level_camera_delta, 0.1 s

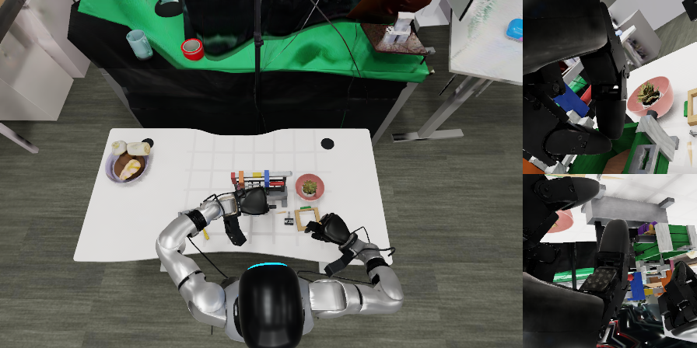R 150 944 217, -60 78 17, -68 -61 42, 24, tips -8 70 127, 1 104 125, -44 50 62. L -31 906 303, 1 94 35, -99 -4 14, 2, tips -14 -79 123, -8 -87 118, -52 -47 58. Camera 1077, -2 91 42, 100 2 0

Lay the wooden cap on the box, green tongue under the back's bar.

R514503492510487486509t500499500i500500500 L500500500500500500498t500499500
